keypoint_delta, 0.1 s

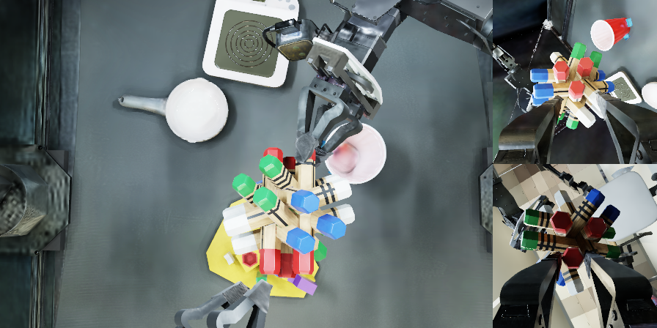R 40 522 44, -52 9 -85, 44 88 -18, 22. L -23 485 -97, 63 56 54, -56 81 -19, 35. Camera 863, -5 100 7, 100 6 0

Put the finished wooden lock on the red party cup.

R500504500509516496490477504 L495492506500502499503494502
